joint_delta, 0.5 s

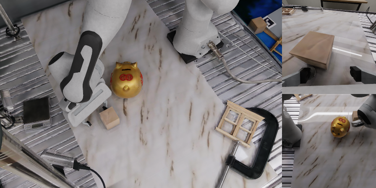R joints 5 40 1 -117 53 135 -104, 518 125 29, -17 56 -81, 94 33 3, 78. Camera 576 518 985, -24 -37 -90, -87 48 4

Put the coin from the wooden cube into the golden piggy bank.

R505520501507506518492500
